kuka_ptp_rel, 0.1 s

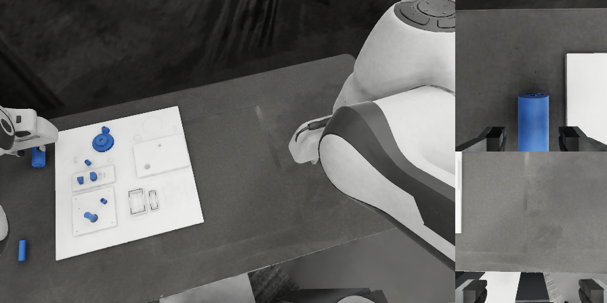R joints 1 -37 -1 -158 -1 119 46, 325 -249 316, -4 -1 -100, -1 -100 1, 77. L joints 15 50 1 -89 -2 138 65, 673 436 55, 0 -1 -100, -5 -100 1, 43. Camera 167 8 790, 41 -12 -90, -30 -95 -1

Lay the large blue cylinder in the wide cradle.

R: GRIP(77.7)
L: PTP_REL {A1 -0.13, A2 0.01, A3 0.14, A4 0.00, A5 -0.15, A6 0.00, A7 0.07}
L: GRIP(43.5)
